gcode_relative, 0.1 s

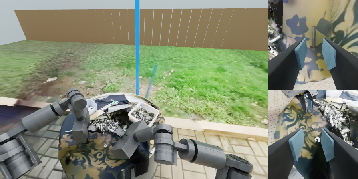R 430 80 105, 37 60 -71, 86 -51 1, 33. L 500 256 35, -1 1 -100, -99 -16 0, 30. Base. Camera 66 0 612, 85 0 -53, 0 -100 0

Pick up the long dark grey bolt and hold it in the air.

T1 G91 G1 X0.0 Y0.0 Z0.0 A0.0 B0.0 C0.0 S32.8
T2 G91 G1 X0.0 Y0.0 Z0.0 A0.0 B0.0 C0.0 S27.9
